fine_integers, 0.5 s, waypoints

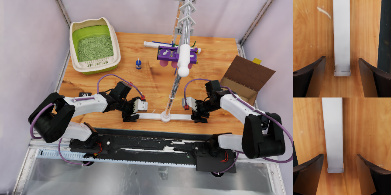R 174 -219 30, 1 50 -87, 100 3 3, 58. L 157 94 31, 2 -69 -72, -100 -1 -2, 62. Camera -193 27 921, 46 2 -89, 6 -100 1
17432,-21895,2981,-18984,-19686,-5394,5834,15692,9351,3134,17824,-17818,7272,6169

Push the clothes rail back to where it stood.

16430,-21939,2053,-19112,-19497,-5068,5848,15756,9816,2513,18226,-17820,7195,6187
